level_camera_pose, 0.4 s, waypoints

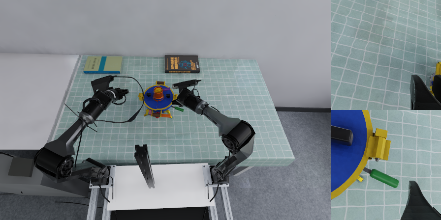R 126 779 532, 18 86 48, 97 -23 7, 31. L -228 714 534, 3 73 69, 96 -21 18, 17. Camera 968, 1 85 52, 100 -2 0
R532695383518586548597477507031 L443679383503573569596479518017

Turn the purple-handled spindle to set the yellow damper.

R529695385523577560584454527032
